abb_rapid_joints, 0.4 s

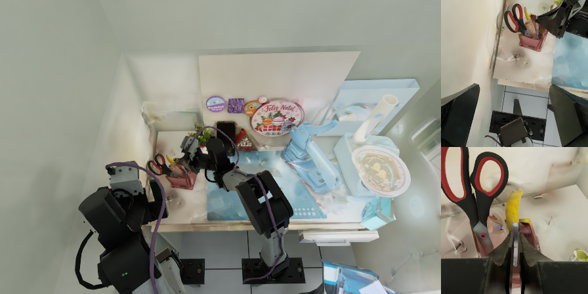R joints 28 109 54 38 -42 -12, 372 158 121, 30 93 -21, 95 -31 1, 5. L joints 36 44 87 -80 22 16, 141 205 352, 82 13 -56, 15 -99 0, 87. Camera -84 -14 985, 51 2 -86, -1 -100 -2
T_ROB_R: MoveAbsJ [28.4,108.9,54.3,38.4,-42.1,-11.5], vmax, fine, tool0;
T_ROB_R: g_MoveTo 5.3;
T_ROB_L: MoveAbsJ [35.9,44.0,87.2,-80.5,22.3,16.4], vmax, fine, tool0;
T_ROB_L: g_MoveTo 87.0;

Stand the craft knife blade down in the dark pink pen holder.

T_ROB_R: MoveAbsJ [28.5,108.9,54.1,40.2,-42.3,-11.5], vmax, fine, tool0;
T_ROB_R: g_MoveTo 0.0;
